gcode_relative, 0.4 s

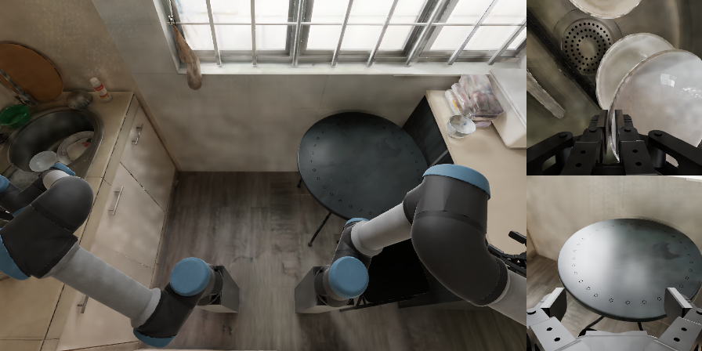R 84 -670 1085, 79 39 -47, 44 -90 0, 85. L 278 1021 818, 7 37 -93, 16 91 37, 6. Camera -132 14 1828, 50 1 -87, 1 -100 0

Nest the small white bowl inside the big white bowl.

T1 G91 G1 X0.0 Y0.0 Z0.0 A0.0 B0.0 C0.0 S85.0
T2 G91 G1 X0.4 Y4.8 Z-6.0 A0.0 B0.0 C0.0 S0.0
